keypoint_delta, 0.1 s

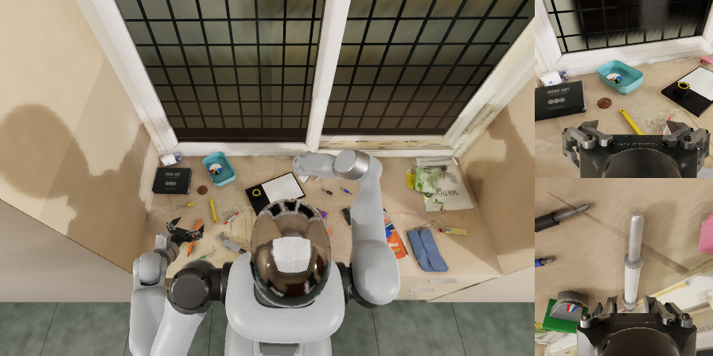R 306 1269 815, 56 69 46, -63 0 78, 38. L -319 1117 460, 21 57 79, 96 2 -27, 102. Camera 1309, -2 86 50, 100 2 0

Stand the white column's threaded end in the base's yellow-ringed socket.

R502509505499497503505498496
